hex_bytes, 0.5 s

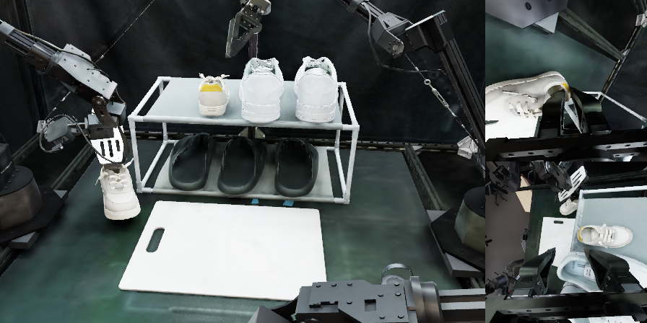R -22 253 928, -49 80 -34, -13 32 94, 60. L -286 503 907, -15 90 41, -28 -43 85, 7. Camera 582, 0 48 88, 100 -1 0

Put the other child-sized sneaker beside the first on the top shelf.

7FF8038048008008000008277EE7508007FA809FFF
